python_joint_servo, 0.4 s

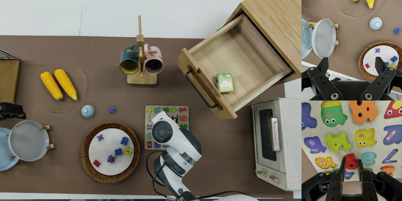R joints 12 14 21 -123 -17 122 -36, 443 -139 23, -6 -26 -96, 99 -14 -2, 27. L joints 1 -5 -2 -94 1 82 -19, 489 418 355, -10 1 -100, 35 -94 -4, 87. Camera 481 -15 859, 15 0 -99, 1 -100 0
right.servo_j([0.212, 0.240, 0.368, -2.147, -0.301, 2.134, -0.634])
right.gripper.move(0.027)
left.servo_j([0.018, -0.094, -0.032, -1.642, 0.024, 1.434, -0.324])
left.gripper.move(0.087)

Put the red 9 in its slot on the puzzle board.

right.servo_j([0.196, 0.218, 0.382, -2.173, -0.282, 2.142, -0.637])
right.gripper.move(0.001)
left.gripper.move(0.088)
